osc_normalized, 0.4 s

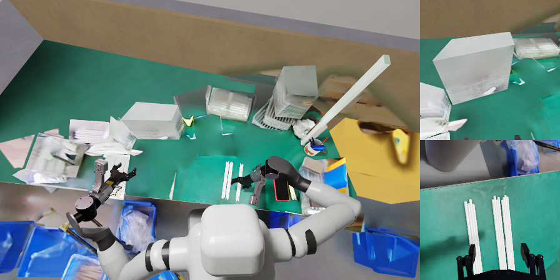R 272 -116 79, -7 52 -85, 31 82 47, 70. L 364 423 285, 75 -32 -58, -40 -92 0, 71. Camera 65 42 1227, 39 -2 -92, -10 -100 -2

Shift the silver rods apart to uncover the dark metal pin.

[0.295, 0.284, -0.127, -0.049, -0.210, -0.006, -1.00, 0.000, 0.000, 0.000, 0.000, 0.000, 0.000, -1.00]
